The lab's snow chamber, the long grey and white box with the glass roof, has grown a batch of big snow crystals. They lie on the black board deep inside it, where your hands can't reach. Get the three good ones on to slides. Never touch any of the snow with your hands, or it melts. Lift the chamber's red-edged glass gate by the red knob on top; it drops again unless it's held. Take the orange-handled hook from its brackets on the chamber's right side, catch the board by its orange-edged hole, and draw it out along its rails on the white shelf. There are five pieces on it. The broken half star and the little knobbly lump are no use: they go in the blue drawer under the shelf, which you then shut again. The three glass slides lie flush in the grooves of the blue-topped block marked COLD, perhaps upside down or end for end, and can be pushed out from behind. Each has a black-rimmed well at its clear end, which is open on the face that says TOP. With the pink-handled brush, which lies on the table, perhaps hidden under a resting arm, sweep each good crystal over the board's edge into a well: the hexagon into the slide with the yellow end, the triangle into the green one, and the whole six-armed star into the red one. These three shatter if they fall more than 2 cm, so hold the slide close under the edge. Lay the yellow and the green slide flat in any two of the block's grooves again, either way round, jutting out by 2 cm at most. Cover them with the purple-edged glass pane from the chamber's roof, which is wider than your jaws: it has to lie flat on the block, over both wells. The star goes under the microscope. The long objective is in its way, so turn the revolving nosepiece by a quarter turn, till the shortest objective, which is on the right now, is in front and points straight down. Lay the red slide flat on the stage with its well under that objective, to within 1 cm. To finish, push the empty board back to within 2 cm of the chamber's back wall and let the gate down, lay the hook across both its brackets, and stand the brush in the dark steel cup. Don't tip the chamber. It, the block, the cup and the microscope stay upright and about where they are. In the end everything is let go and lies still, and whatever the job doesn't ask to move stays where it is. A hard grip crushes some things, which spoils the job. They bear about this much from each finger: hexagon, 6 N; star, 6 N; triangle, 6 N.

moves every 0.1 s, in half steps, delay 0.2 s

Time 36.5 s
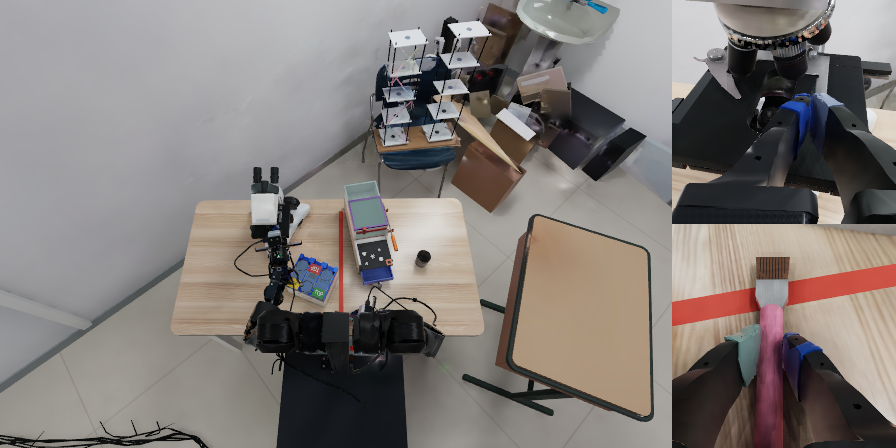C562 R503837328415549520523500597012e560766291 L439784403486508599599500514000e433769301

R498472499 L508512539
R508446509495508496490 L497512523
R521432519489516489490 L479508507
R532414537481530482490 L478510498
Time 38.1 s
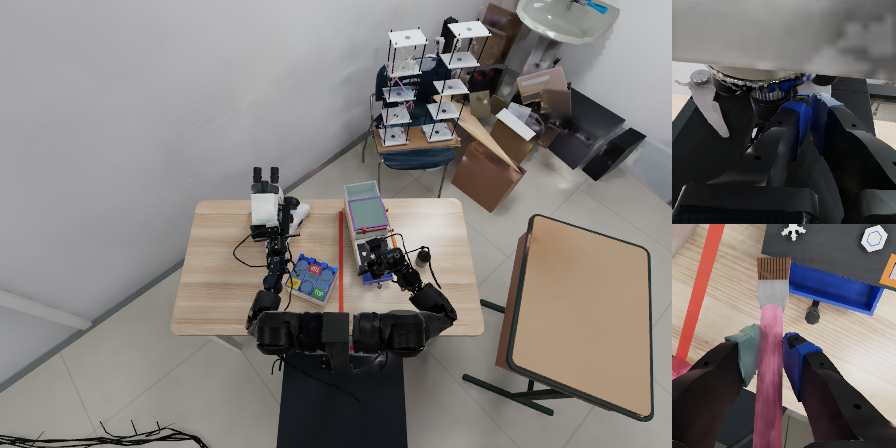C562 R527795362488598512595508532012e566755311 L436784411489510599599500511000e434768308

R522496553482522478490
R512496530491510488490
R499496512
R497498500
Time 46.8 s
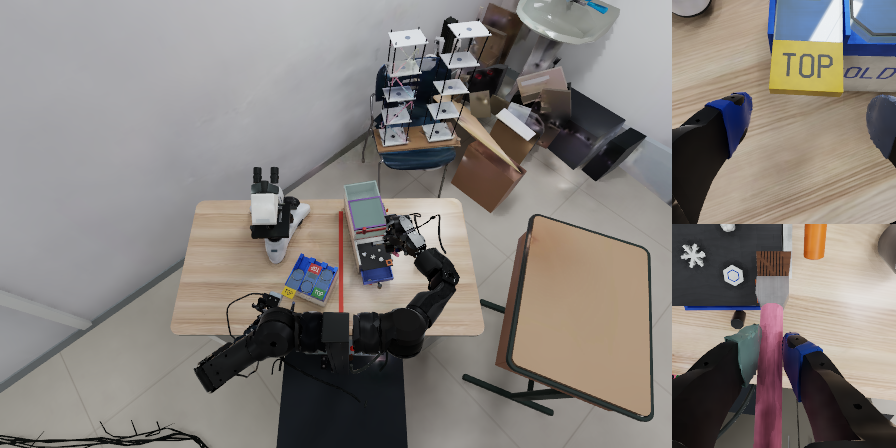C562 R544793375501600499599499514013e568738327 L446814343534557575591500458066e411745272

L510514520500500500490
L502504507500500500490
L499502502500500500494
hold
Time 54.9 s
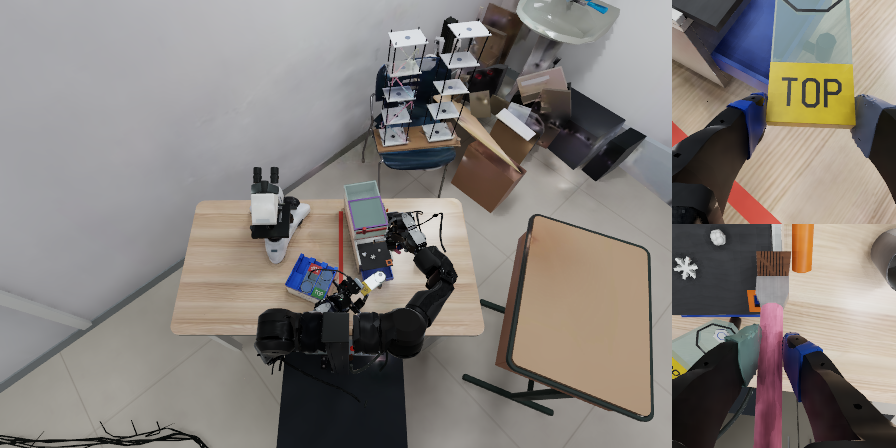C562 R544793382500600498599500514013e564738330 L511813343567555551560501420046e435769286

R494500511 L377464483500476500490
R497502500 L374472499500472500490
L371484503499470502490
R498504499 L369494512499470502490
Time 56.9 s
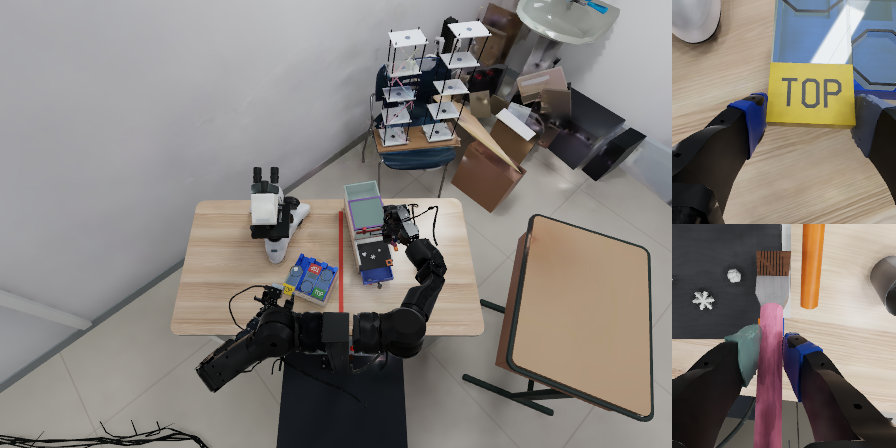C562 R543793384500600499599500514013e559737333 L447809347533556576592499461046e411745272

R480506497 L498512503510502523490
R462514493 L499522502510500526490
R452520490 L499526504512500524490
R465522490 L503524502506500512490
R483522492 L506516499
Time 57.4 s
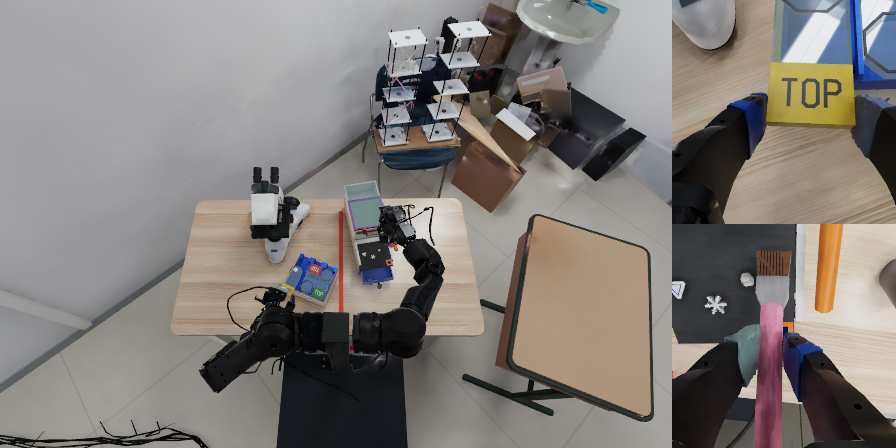C562 R537795384501600499599499514013e558738334 L446812348524555580589519460046e413747271

R498524493 L511506499
R502524494 L518502496
R504516495 L512504497497500488490
R501506496 L507504501492500478490
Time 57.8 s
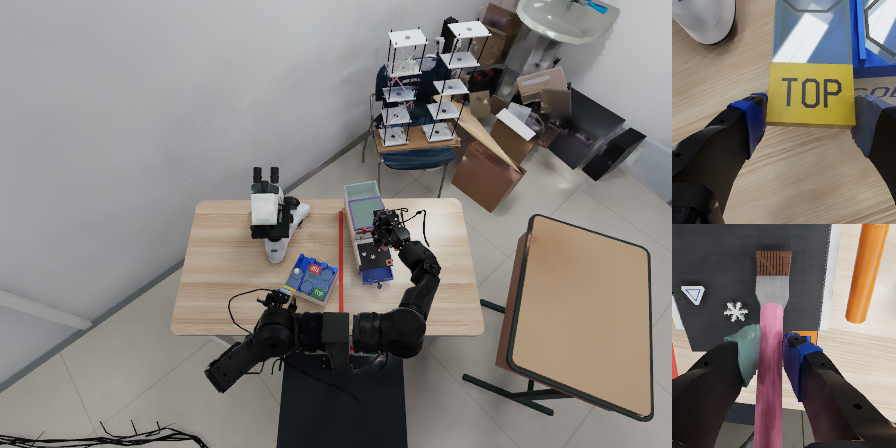C562 R535799383500600499599500515013e556740334 L447815347523555580589521460046e414749271

R501502483 L506504502490502474490
R505502468 L503504502490502477490
R509502459 L500504503494502485490
R513502457 L498506503498502493490
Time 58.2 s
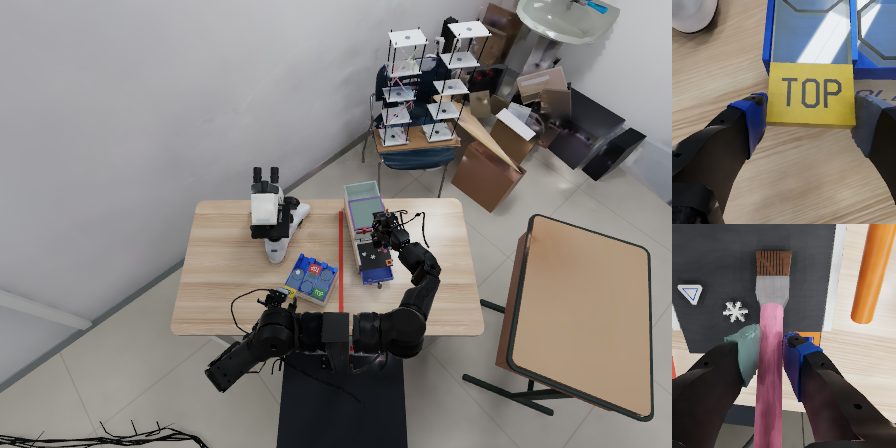C562 R534800381500600500599500516013e558741332 L448816347531556576592503460046e414750272

R509502456 L499504502500500497515
R510502455 L499502502498500499515
R510502455 L500502500498500499513
R510502455
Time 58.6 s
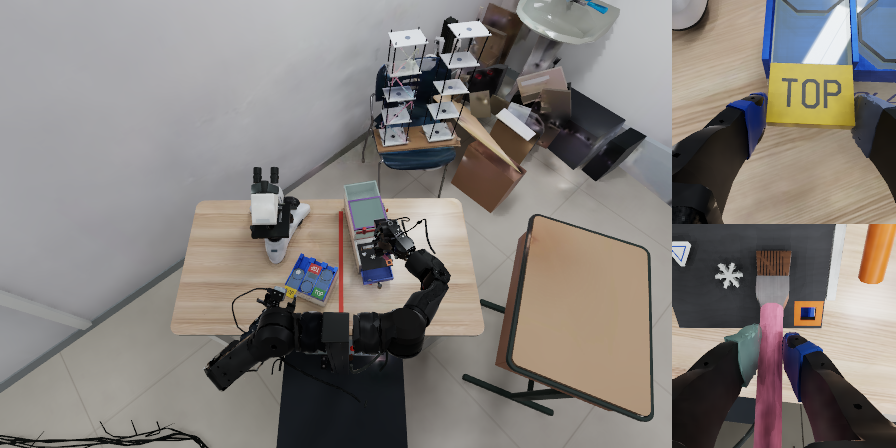C562 R536800373501600500599499516013e564742327 L448816347534556576591500459058e414750273

R508502453 L493502487
R508500453 L487500475
R508500453 L483502464496502502500
R509502456 L485502463
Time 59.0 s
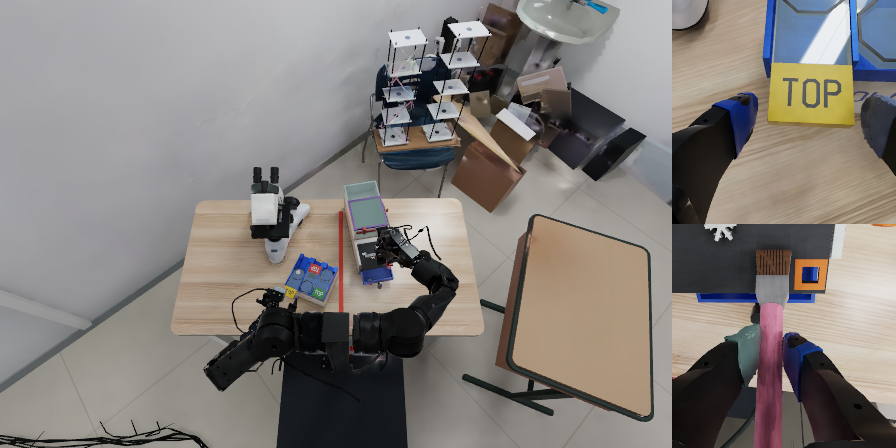C562 R537800365501600500599499516013e569742322 L447816345534555576591500459060e413748272

R506484476 L492500478499502502463
R503466492 L499500492497500500463
R497464530 L507498513500500500467
R493470561 L515500527500500500486
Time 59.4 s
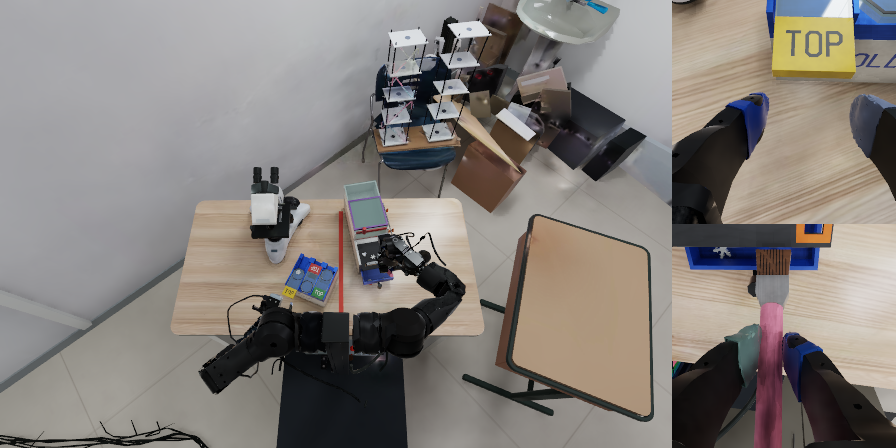C562 R538799359501600497599499516013e571741320 L445817341535557574591500458029e412746271

R488480577 L519498540501500498494
R484484579 L522500543
R487486566 L519498538
R489488550 L516500528
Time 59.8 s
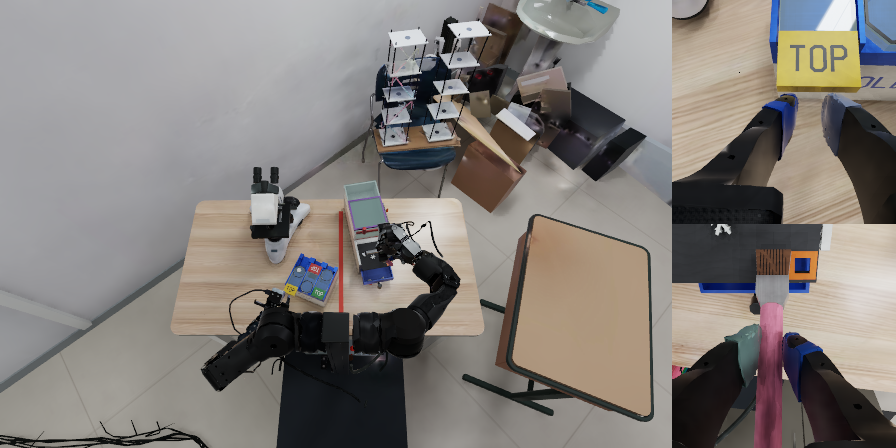C562 R537795372501600498599499515013e567740326 L447816347534557575591500458015e413749273

R495492526 L506494502
R498496509 L498486483
L503466477493500502500
L509448485488500506500
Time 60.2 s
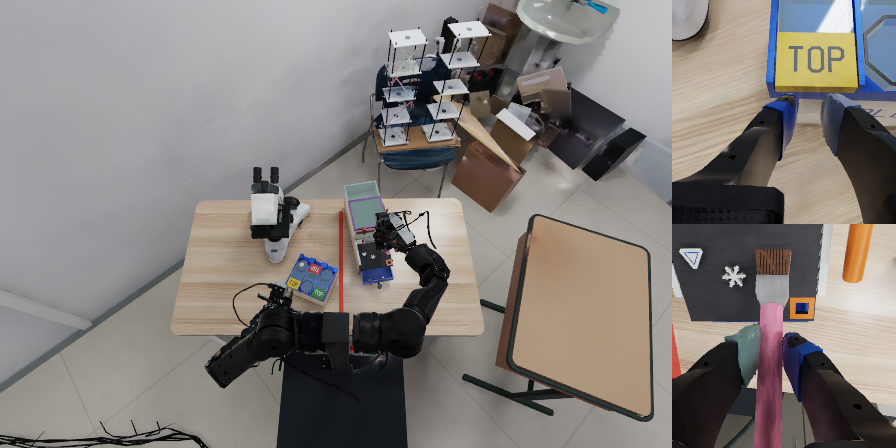C562 R536794378501600499599500514013e562739331 L449815349535557574591499458015e413749275

L546448526482502506494
L572460561477502510494e517552546
L586468588479502507495
L587480593481502505500
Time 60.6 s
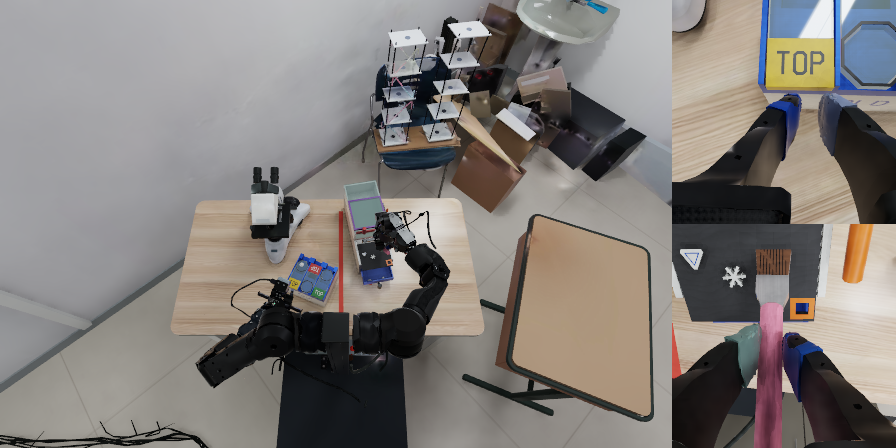C562 R536794378501600499599500514013e562739331 L454808352529571565591501458008e413749279

L582494597481502508495
L578502596480500510500
L564520580484500508500
L549536564488500506500
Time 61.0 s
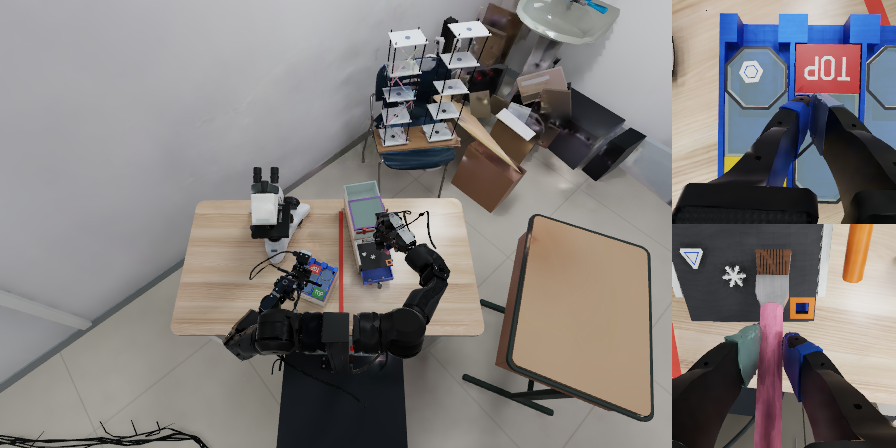C562 R536794378501600499599500514013e562739331 L470807370525581553591500458000e424763297

L524552528491500505500
L507552508
L497532485
L492514471
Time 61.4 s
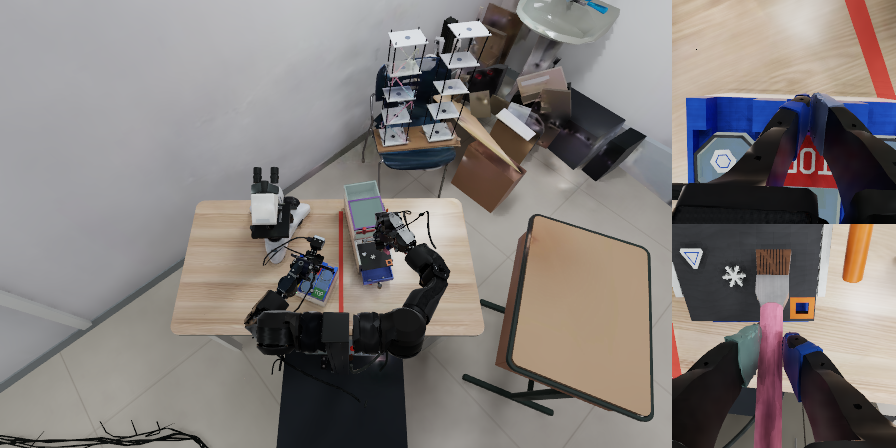C562 R536794378501600499599500514013e562739331 L476814379522584550591500459000e433767308

L490502467
L487502467
L484504465
L485504463
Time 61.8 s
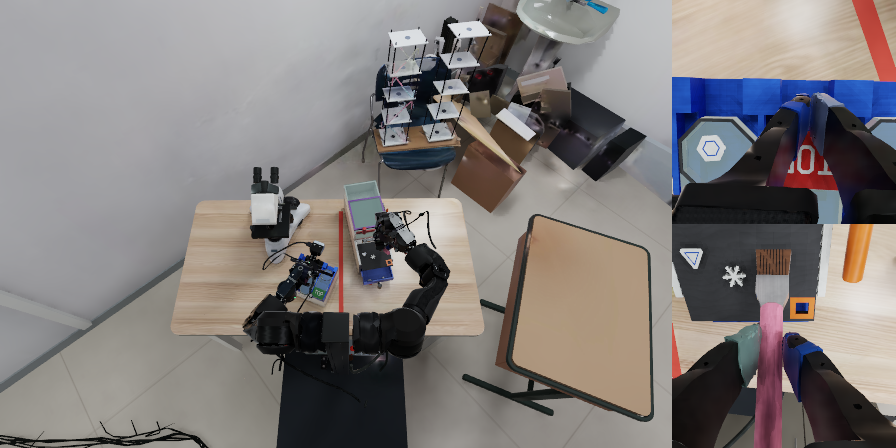C562 R536794378501600499599500514013e562739331 L474815374523584549591500458000e431767304

L485506463
L485506463
L490508474
L495508484
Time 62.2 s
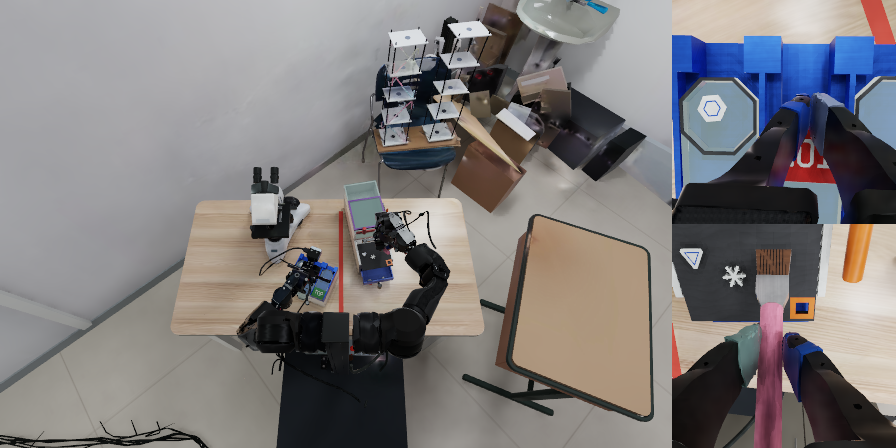C562 R536794378501600499599500514013e562739331 L472815368523583550590500457000e428766300

L497508490
L497508490
L497508490
L497508490
L498506493
L498506493
L498506493
L498506493
L498506493
L499506494
L499506494
L499506494
L499506494
L498490496
L500474497
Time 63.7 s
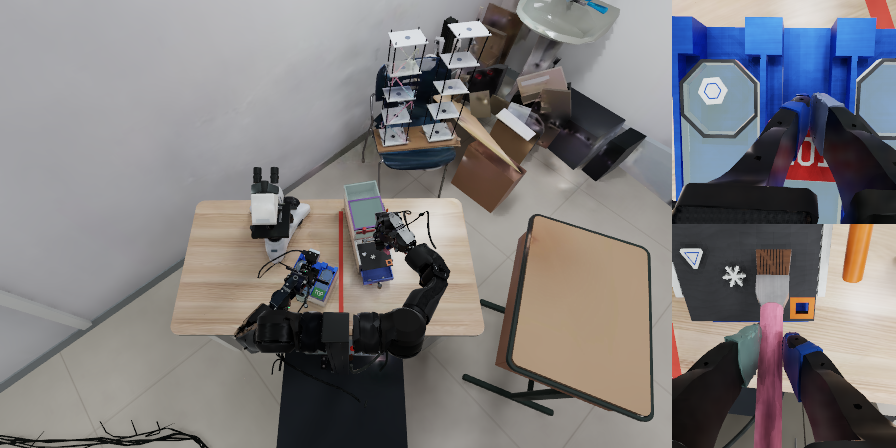C562 R536794378501600499599500514013e562739331 L471815367523583550591500458000e427766298

L494462485493500502514
L492452478492502504512
L478460460487502507530
L471476442480500510522
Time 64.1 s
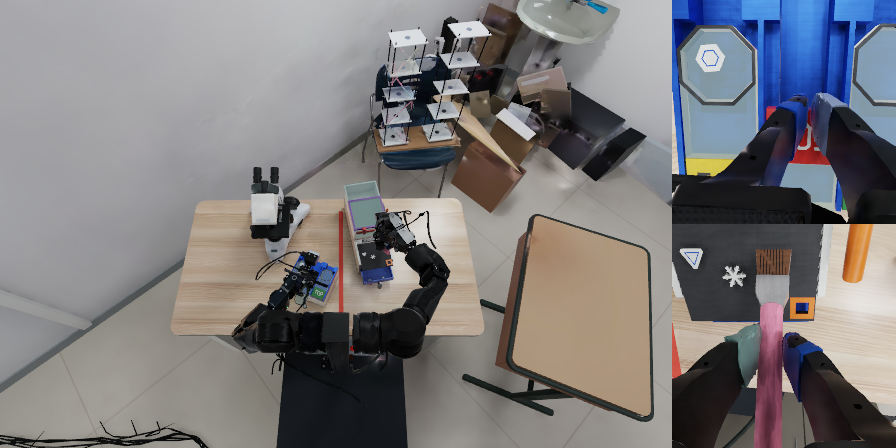C562 R536794378501600499599500514013e562739331 L469812361519589540591499458012e424764298

L467486431476500512535
L468486430476500512524
L474488449483500509524
L483488466491500505513
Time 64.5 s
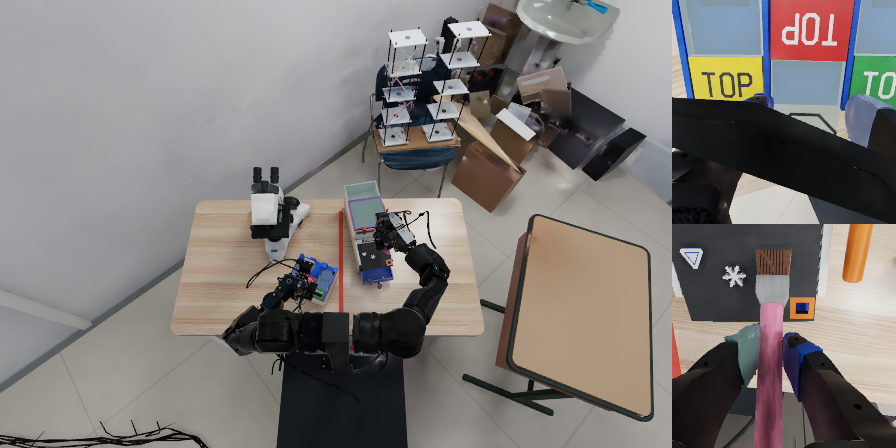C562 R536794378501600499599500514013e562739331 L460811343509598518591499458056e419760295

L496488492499500502507
L504490508
L508490516508500496500
L508492516510500497500
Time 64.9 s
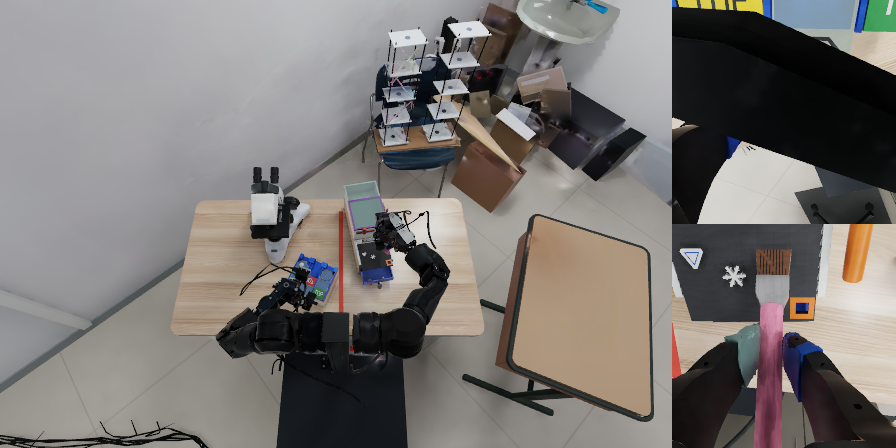C562 R536794378501600499599500514013e562739331 L458810338506599512591499459066e416758294

L506490518510502497500
L508490516507502498500
L506494512
L503496510
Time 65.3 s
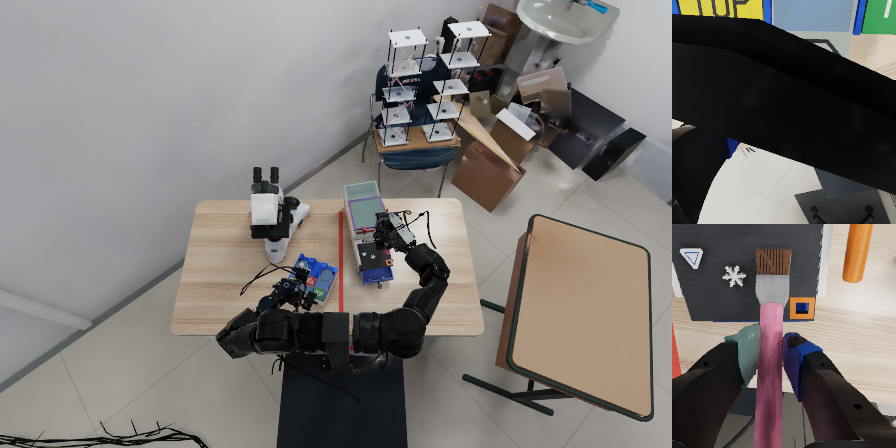C562 R536794378501600499599500514013e562739331 L458810339507599514591500459066e416758294

L502498504
L500498503
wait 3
L502514501
L502528501
L501540496
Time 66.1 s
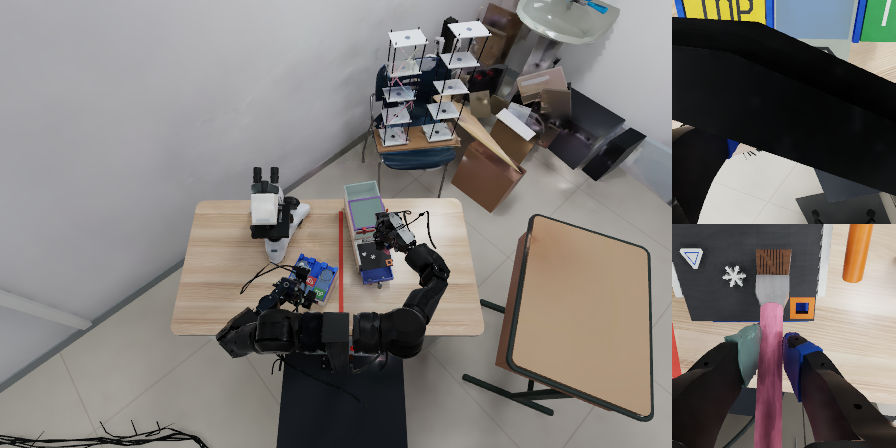C562 R536794378501600499599500514013e562739331 L459809341507598516591500458066e417758294

L500542490
L500528490497500500490
L499512492497500500490
L501506493497500500494
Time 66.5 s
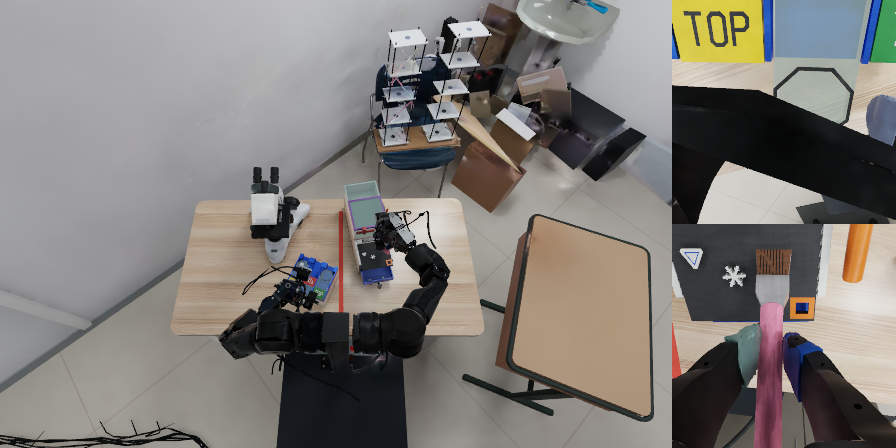C562 R536794378501600499599500514013e562739331 L459815341507598517591500459062e418760294

L501504493
L501504493
L501504493
L501504496500500500460
L500502497500500500460
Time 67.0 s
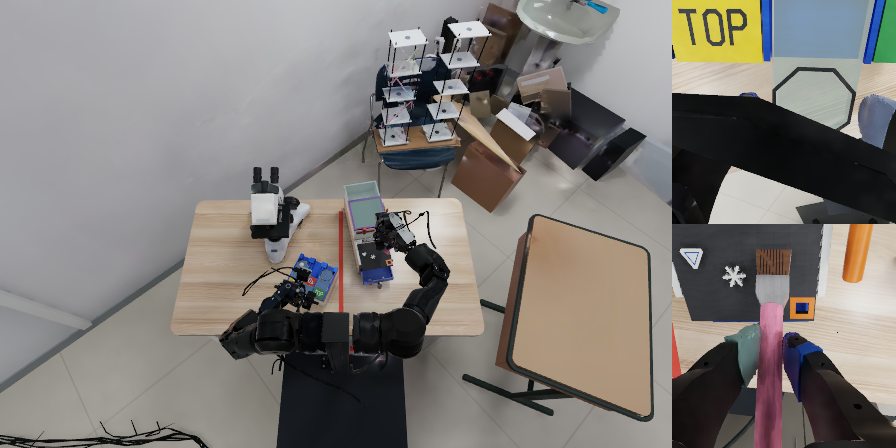C562 R536794378501600499599500514013e562739331 L459816341507598517591500458057e418760293

L501502498500500500460
L501502498500500500460
L501502498500500500460
hold
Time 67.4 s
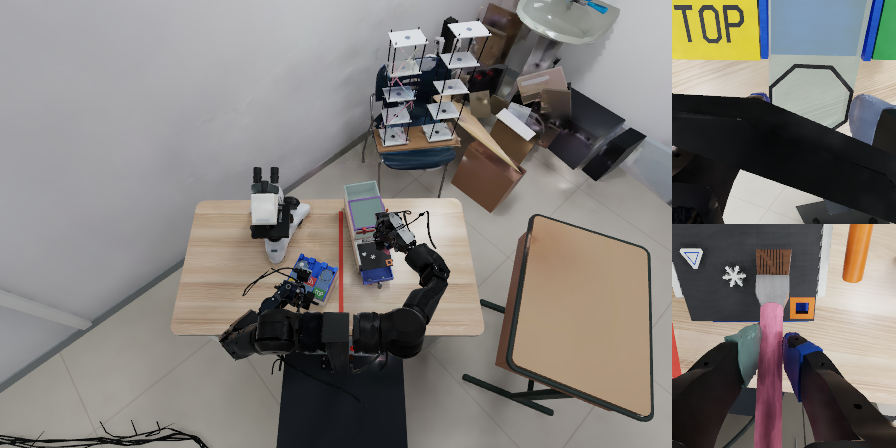C562 R536794378501600499599500514013e562739331 L459816341507598517591500458046e418760293

hold
L501480498
L501460498
L503444502
L504438508e479478524
L489466504513516493490e461456495
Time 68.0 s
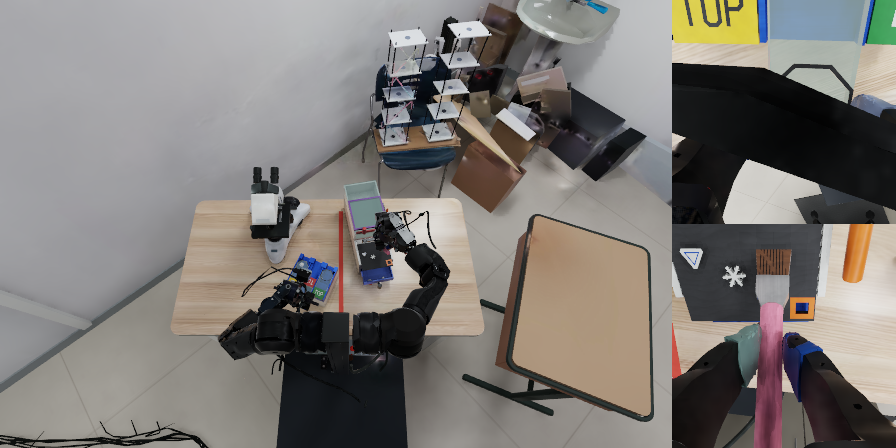C562 R536794378501600499599500514013e562739331 L459811339507599514591499458046e416757293

L473494499523530490490
L454518477529552485490
L443524479540568478490
L430536476536574480490
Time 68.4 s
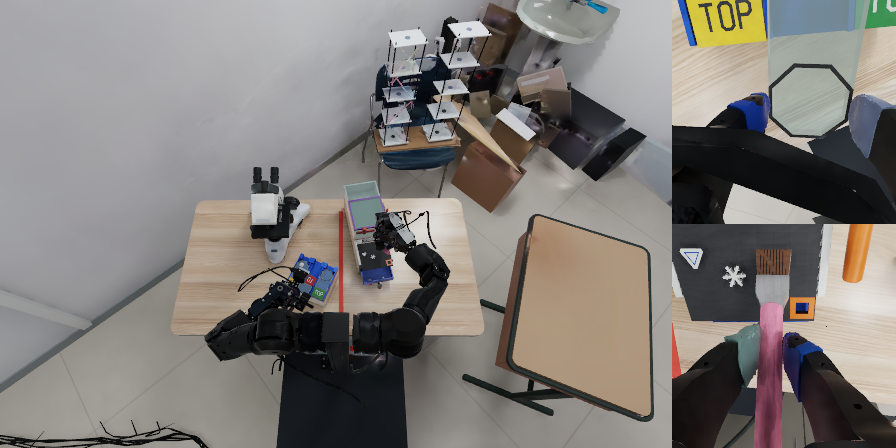C562 R536794378501600499599500514013e562739331 L456808339522594528580499440046e409747291

L426544481532576482490
L421548494526578490490
L418552505521580496490
L419548526516578505490
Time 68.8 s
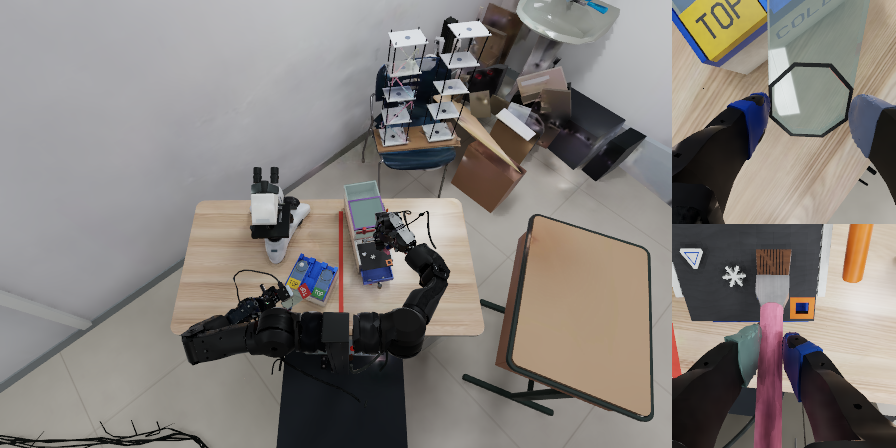C562 R536794378501600499599500514013e562739331 L444815335551581527533510406046e403735289

L414544539512576517490
L416532549508574529490
L418526553506572538490
L422518551508572545490
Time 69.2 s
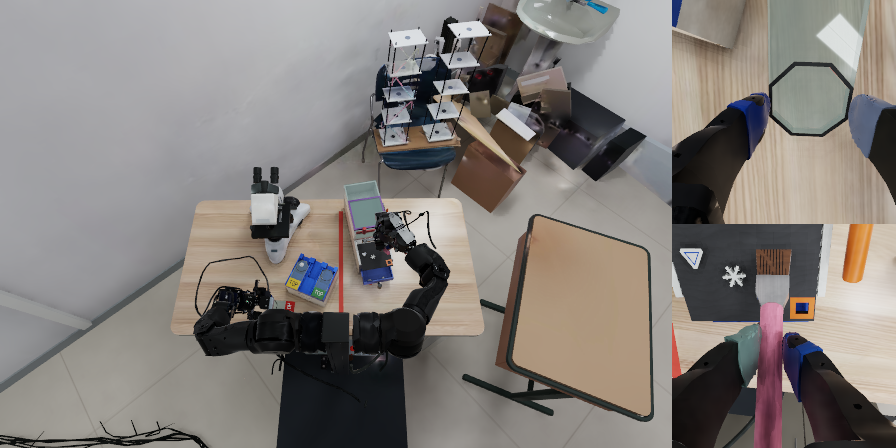C562 R536794378501600499599500514013e562739331 L427826338550587500473516405046e407744298

L426516546507572546490
L439520533506560538490
L455526526505546526490
L475538513502524514490
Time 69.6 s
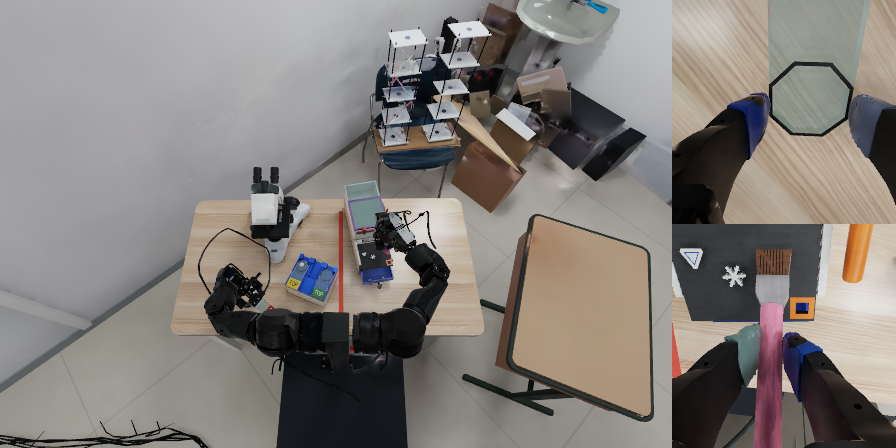C562 R536794378501600499599500514013e562739331 L412831345518597486427503432046e412747311

L490546510502506504490
L496528505502500501519
L493506502500498503519
L498498503502500501516
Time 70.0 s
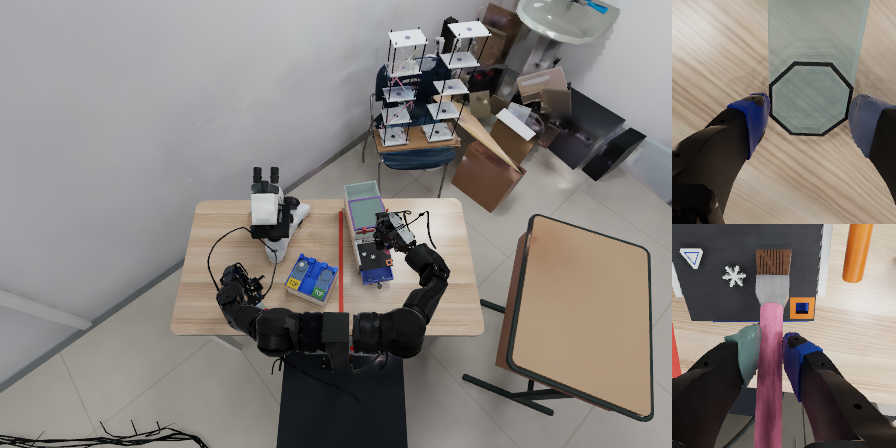C562 R536794378501600499599500514013e562739331 L410838347511598485420499440054e417751316

L498498503
L496498505
L496498505
hold
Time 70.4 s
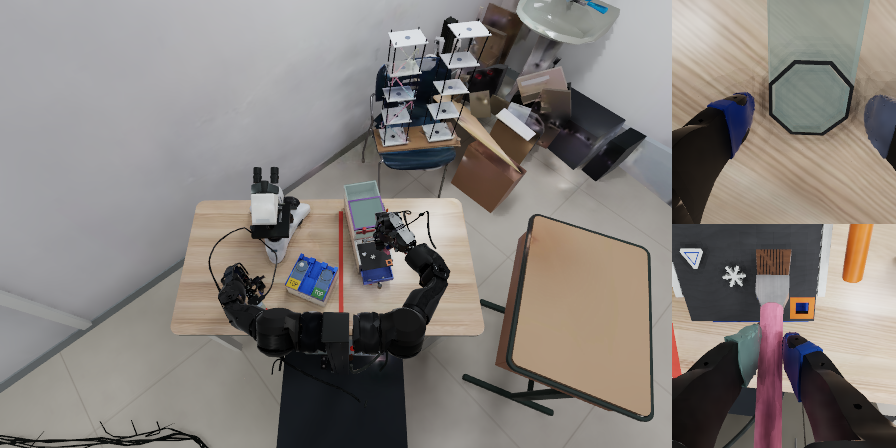C562 R536794378501600499599500514013e562739331 L410838347510598485420499440063e418751317

hold
hold
L502482501
L502466501
L504454495504486495500
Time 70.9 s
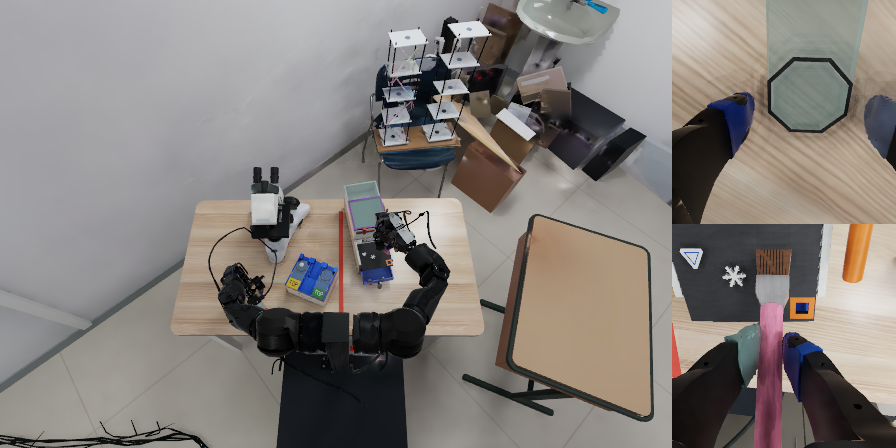C562 R536794378501600499599500514013e562739331 L409837347510598485420499440063e416750315

L512450491505472491500
L516468479508446483500
L523486477512428479500
L521496466510422477500
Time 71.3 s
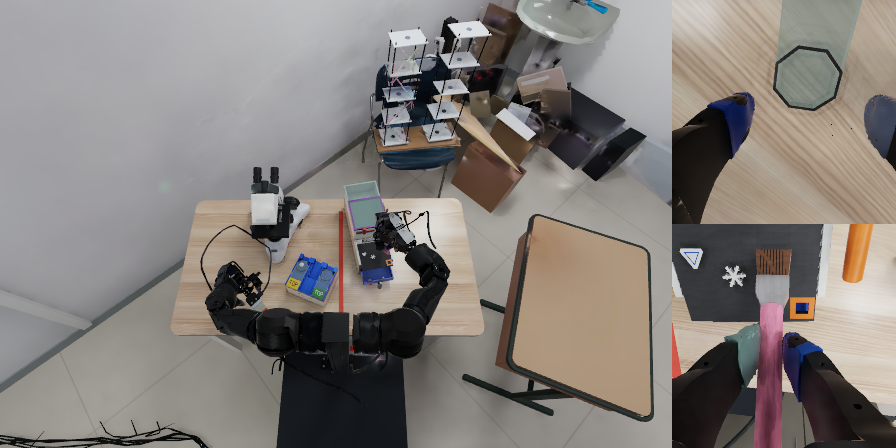C562 R536794378501600499599500514013e562739331 L411828347519598494436508424063e410745308

L520496468510420477500
L519498466511420476500
L519500466511420476500
L517502465513420477500
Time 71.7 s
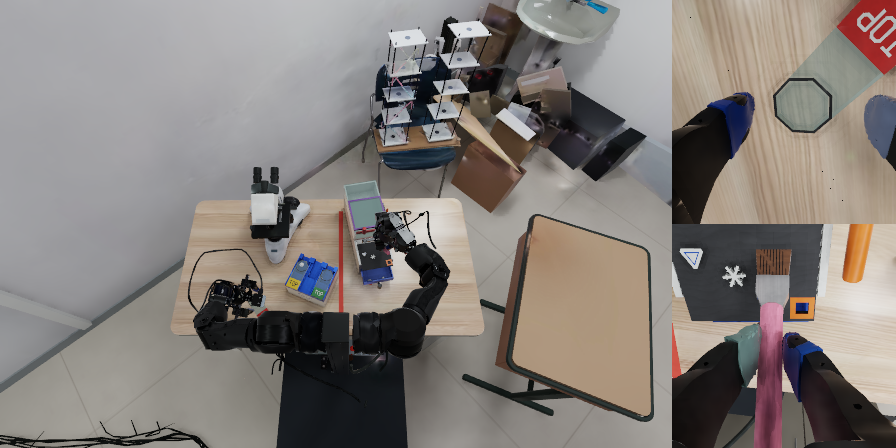C562 R536794378501600499599500514013e562739331 L416827342533592519493522403063e405741295

L520502465514422478500e492476461
L520504465514422478500e498486463
L520506465514422478500
L521508466517420475500
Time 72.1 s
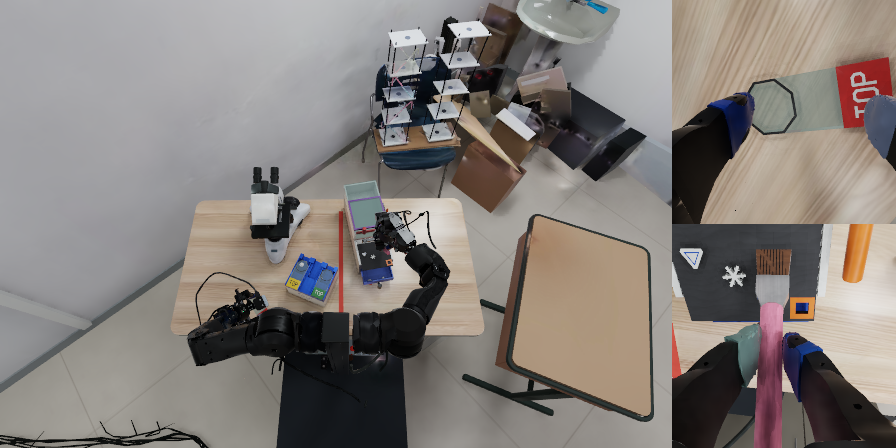C562 R536794378501600499599500514013e562739331 L418827337527583548551530419063e405738285

L525508468520420475500
L523508470520418478500
L521506473521418476500
L520508475523418477500
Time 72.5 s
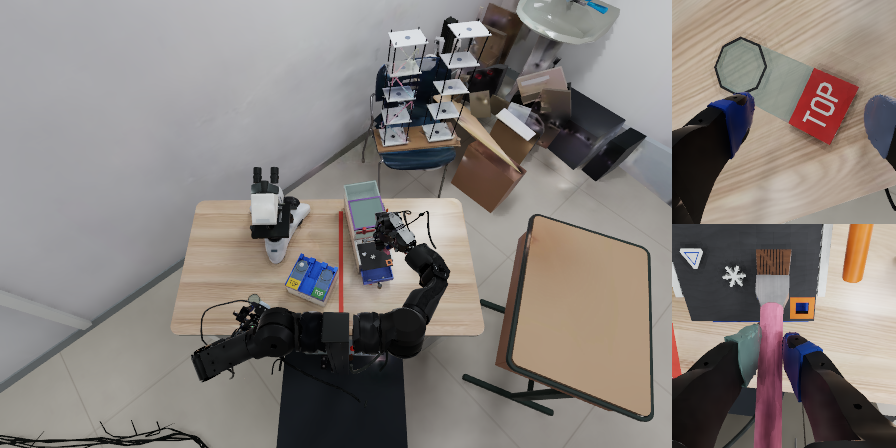C562 R536794378501600499599500514013e562739331 L422829332505572569590527466063e410743275

L515510474523416480500
L515510474525416481500e613558436
L512512471524416483500e629554448
L505510474518432486500
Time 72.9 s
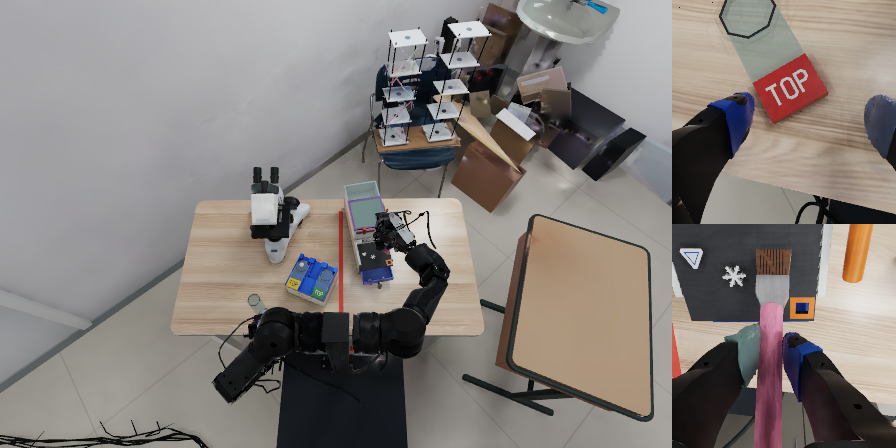C562 R536794378501600499599500514013e562739331 L427830328473561574596511526063e426754263

L503510480513450490500
L494502495507474498500
L494500498503490500500
L494498498
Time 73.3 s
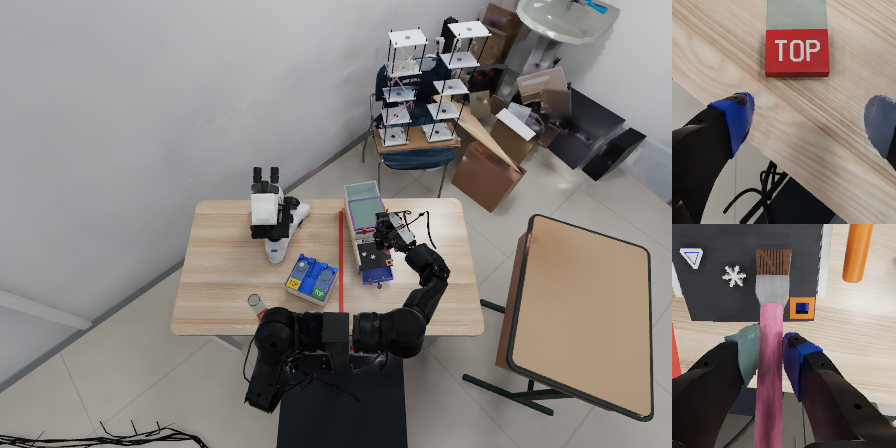C562 R536794378501600499599500514013e562739331 L429832324452558566581499559063e441760258

L494498498
L496500499
L494500498
L497500498
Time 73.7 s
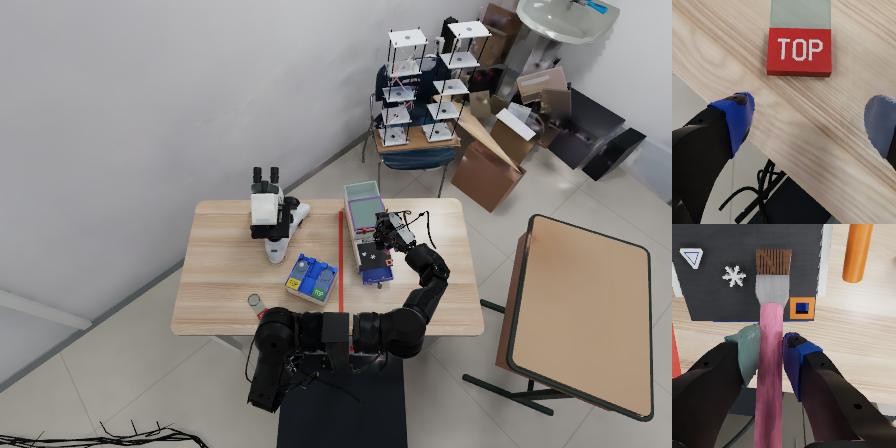C562 R536794378501600499599500514013e562739331 L428832324452557566580499560063e443760258

hold
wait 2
L491506508
L483510515
L474518528500502500500
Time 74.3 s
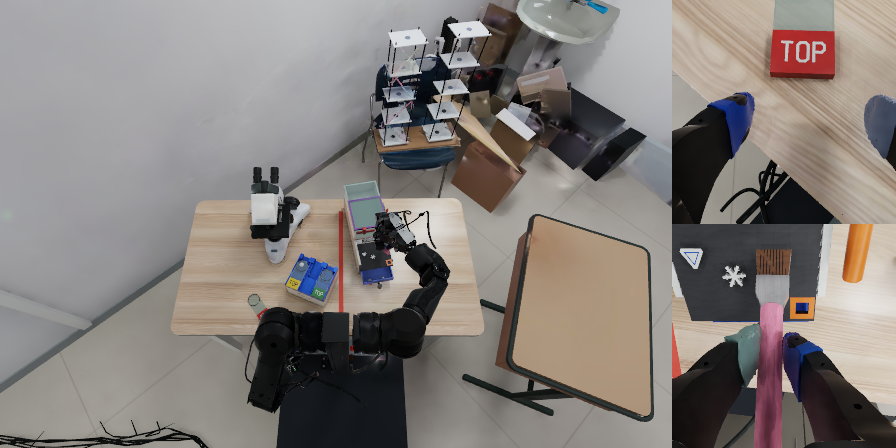C562 R536794378501600499599500514013e562739331 L427833324451557566580499560063e442761259

L469524534
L470524535e502522530
L475524532e508522529
L486514517500500500493
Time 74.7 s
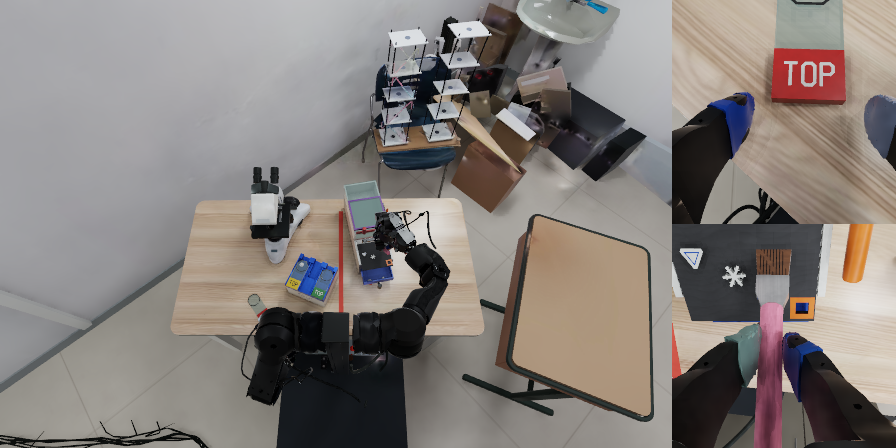C562 R536794378501600499599500514013e562739331 L422836330452557567581500559063e441764263

L498508506498500499493
L502504501498500499495
L503502500
hold
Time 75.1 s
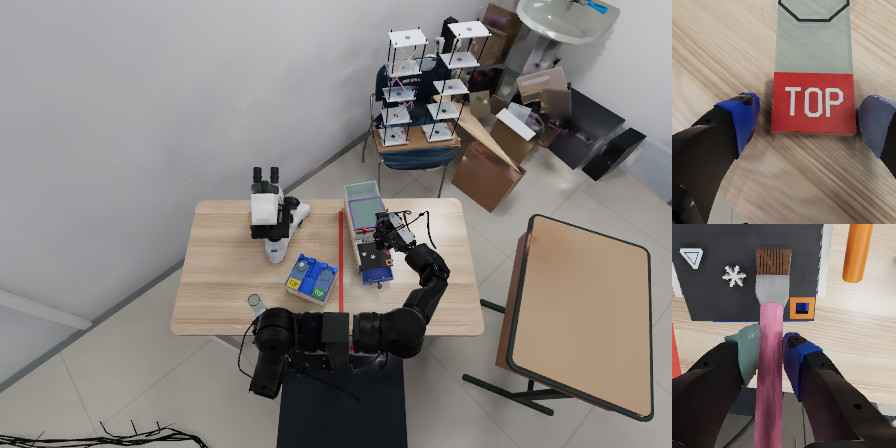C562 R536794378501600499599500514013e562739331 L420838332452557567581500559057e442766265

hold
L501502498500500500460
L501502498500500500460
L500502500499500502460
L500502500499500502460
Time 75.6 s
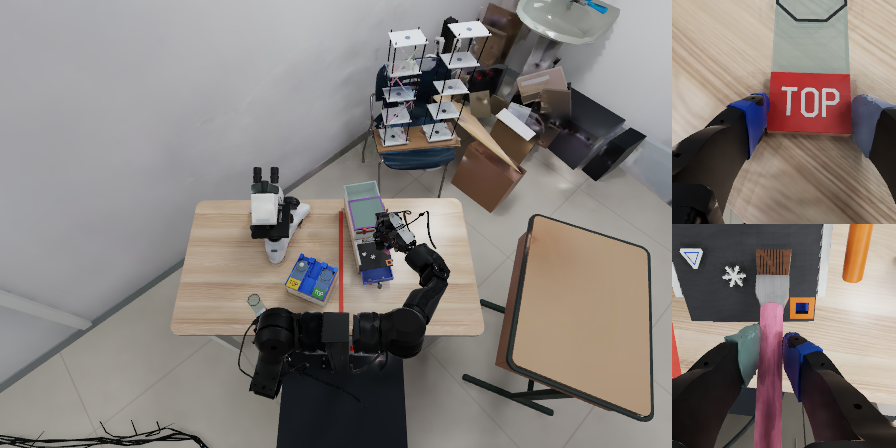C562 R536794378501600499599500514013e562739331 L420838332452556567581500559046e442766265

L501502498498500499460
hold
hold
L500488500
